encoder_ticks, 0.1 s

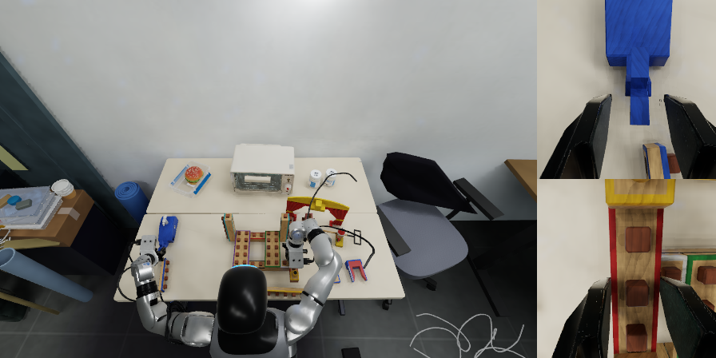R joints -110 -56 116 28 19 -72 70, 248 -154 84, -26 1 -97, 3 100 0, 31. L joints -24 64 22 17 -23 60 -34, 314 389 58, 70 2 -71, 2 -100 0, 37. Camera -111 -44 1030, 63 -2 -78, -2 -100 1
796,1406,3362,2366,2265,1225,2848,31,1774,2775,2298,2237,1781,2735,1661,37

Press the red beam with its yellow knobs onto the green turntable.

794,1407,3364,2367,2269,1223,2852,49,1774,2775,2298,2237,1781,2735,1661,37
